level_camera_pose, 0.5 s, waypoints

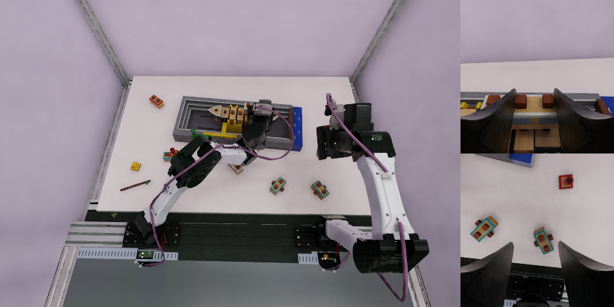R 308 724 403, -7 83 55, 99 0 13, 54. L 107 768 641, 10 -18 98, 99 -2 -11, 45. Camera 935, -1 88 48, 100 2 0
R577681351493583555599500513054 L527692410510482598599498489045

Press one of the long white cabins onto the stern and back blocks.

R577681351493583555599500513053 L527699410511485598599502489000
